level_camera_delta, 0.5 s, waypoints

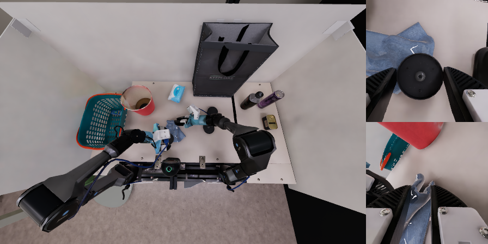R -37 637 195, -90 42 10, 39 67 63, 29. L -95 638 79, 49 87 5, 14 -2 -99, 72. Camera 690, 0 96 28, 100 0 0

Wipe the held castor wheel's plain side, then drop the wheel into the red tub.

R494469499499498496540 L498442511502496498483
